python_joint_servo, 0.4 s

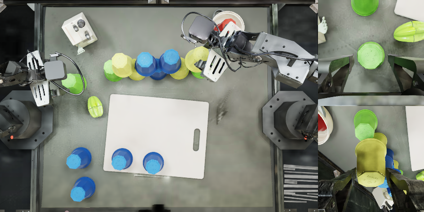R joints -28 -10 24 -1 51 1, 184 -126 178, 19 38 -91, -89 46 1, 51. L joints 47 -41 62 -16 49 46, 124 299 102, 10 -41 -91, -98 -21 -1, 54. Camera 2 1 850, 5 -1 -100, 0 -100 1
right.servo_j([-0.493, -0.166, 0.412, -0.026, 0.890, 0.015])
right.gripper.move(0.051)
left.servo_j([0.820, -0.712, 1.075, -0.277, 0.863, 0.804])
left.gripper.move(0.054)

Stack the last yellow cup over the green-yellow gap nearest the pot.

right.servo_j([-0.494, -0.129, 0.448, -0.017, 0.835, 0.004])
right.gripper.move(0.036)
left.servo_j([0.843, -0.662, 1.135, -0.320, 0.775, 0.869])
